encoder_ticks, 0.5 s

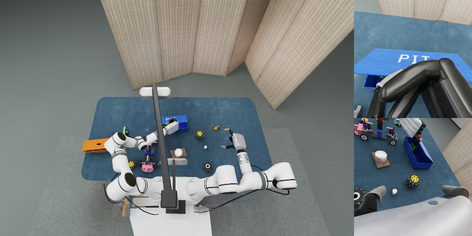R joints 2 -61 2 -112 -87 83 3, 308 -322 244, 42 72 -55, 90 -27 34, 98, tips -5 66 147, -11 154 152, -14 79 81, -30 80 71, -46 83 61. L joints -65 -94 -2 -73 80 49 86, 490 34 145, 73 11 -68, 15 -99 0, 26, tips 0 91 123, 21 117 147, 18 80 81, 34 81 71, 54 79 71. Camera -100 -13 1288, 48 0 -88, -2 -100 -1
2073,1359,2073,779,1058,2988,2082,98,-5,66,147,-11,154,152,-14,79,81,-30,80,71,-46,83,61,1312,975,2028,1214,2964,2609,3023,26,0,91,123,21,117,147,18,80,81,34,81,71,54,79,71

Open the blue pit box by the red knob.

2073,1359,2073,779,1058,2988,2082,98,-5,66,147,-11,154,152,-14,79,81,-30,80,71,-46,83,61,1232,1013,2032,1343,3033,2570,2810,19,0,91,123,21,117,147,18,80,81,33,81,71,54,79,71
